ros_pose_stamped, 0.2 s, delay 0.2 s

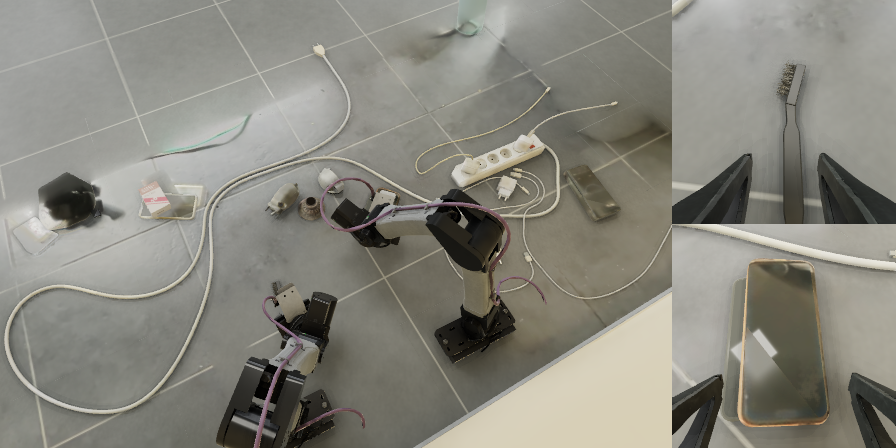R 364 -175 49, 45 -48 -76, -71 -71 3, 89. L 237 149 37, 69 11 -72, 13 -99 -3, 45. Camera -93 178 1090, 43 -20 -88, -43 -90 0
right_pose: {position: {x: 0.3637, y: -0.1754, z: 0.0490}, orientation: {x: 0.868, y: -0.354, z: 0.317, w: 0.145}}
right_gripper: {position: 0.0892}
left_pose: {position: {x: 0.2375, y: 0.1494, z: 0.0371}, orientation: {x: -0.925, y: -0.056, z: -0.374, w: 0.037}}
left_gripper: {position: 0.0449}

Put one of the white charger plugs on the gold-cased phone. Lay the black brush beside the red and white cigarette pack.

right_pose: {position: {x: 0.3577, y: -0.2365, z: 0.1546}, orientation: {x: 0.868, y: -0.363, z: 0.313, w: 0.130}}
right_gripper: {position: 0.0688}
left_pose: {position: {x: 0.2374, y: 0.1494, z: 0.0370}, orientation: {x: -0.925, y: -0.056, z: -0.374, w: 0.037}}
left_gripper: {position: 0.0444}
